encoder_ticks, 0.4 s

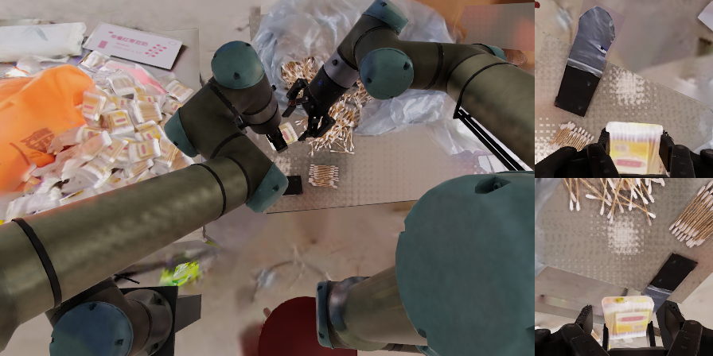R joints 84 -81 111 -103 -63 -125, 449 -90 137, -23 48 -85, -90 -43 0, 76. L joints 39 -82 119 -143 -95 14, 427 -43 124, 11 -25 -96, 91 42 -1, 51. Camera 79 5 762, 35 -3 -94, -4 -100 2
3004,1122,3314,881,1331,630,76,2495,1112,3403,424,971,2212,51

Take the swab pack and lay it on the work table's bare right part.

3014,1132,3333,847,1334,642,72,2494,1116,3398,426,972,2210,12
